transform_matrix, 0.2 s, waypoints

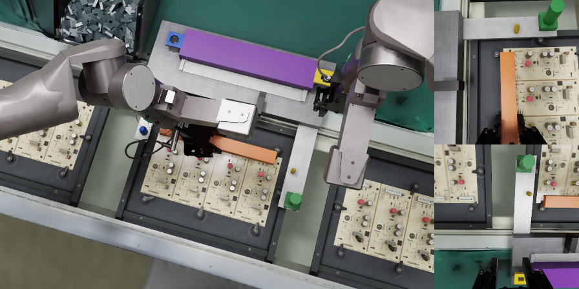R 395 -62 98, -1 1 -100, -1 100 1, 36. L 320 112 11, 0 -50 -87, -100 0 0, 22. Camera 141 45 854, 20 8 -98, 27 -96 -2
right matrix: -1.000 -0.010 -0.012 0.395 -0.010 1.000 0.007 -0.062 0.012 0.007 -1.000 0.098; gripper: 0.036
left matrix: 0.004 -1.000 0.002 0.320 -0.868 -0.005 -0.496 0.112 0.496 0.000 -0.868 0.011; gripper: 0.022

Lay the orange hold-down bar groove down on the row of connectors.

right matrix: -1.000 -0.005 -0.008 0.395 -0.005 1.000 0.011 -0.038 0.008 0.011 -1.000 0.096; gripper: 0.035
left matrix: 0.006 -1.000 0.000 0.321 -0.869 -0.005 -0.494 0.113 0.494 0.002 -0.869 0.012; gripper: 0.034
